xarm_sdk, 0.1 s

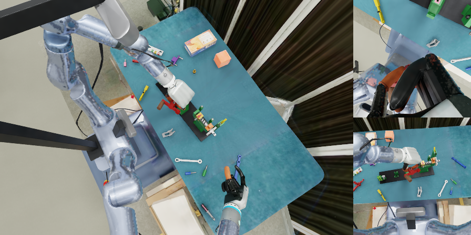R 361 -355 362, 60 78 14, 59 -33 -74, 67, tips -43 82 127, -59 138 143, -43 77 79, -57 76 66, -73 78 56. L 311 0 304, -44 8 -90, 43 -86 -28, 24, tips 13 94 119, 35 121 141, 30 83 80, 44 81 69, 59 84 56. Camera 197 -224 1051, 12 20 -97, 87 -50 0
right.set_servo_cartesian([360.6, -354.9, 362.3, -79.2, -41.5, -44.8])
right.set_gripper_position(569)
right.move_thumb(-43.0, 82.2, 126.6)
right.move_index(-58.7, 138.3, 142.6)
right.move_middle(-42.6, 77.0, 78.7)
right.move_ring(-56.9, 76.2, 66.1)
right.move_little(-72.6, 78.1, 56.4)
left.set_servo_cartesian([311.1, -0.5, 304.4, -162.4, 19.8, 32.9])
left.set_gripper_position(200)
left.move_thumb(12.8, 94.5, 118.5)
left.move_index(34.8, 121.4, 140.8)
left.move_middle(30.0, 83.5, 79.7)
left.move_ring(44.4, 81.4, 69.3)
left.move_little(58.5, 84.3, 56.3)

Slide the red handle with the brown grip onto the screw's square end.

right.set_servo_cartesian([360.5, -354.9, 362.2, -79.3, -41.6, -44.7])
right.set_gripper_position(607)
right.move_thumb(-42.6, 83.0, 126.0)
right.move_index(-58.7, 137.9, 142.6)
left.set_servo_cartesian([322.2, -1.2, 333.3, -159.4, 18.3, 41.4])
left.set_gripper_position(0)
left.move_thumb(12.9, 94.4, 118.6)
left.move_index(34.8, 121.3, 140.8)
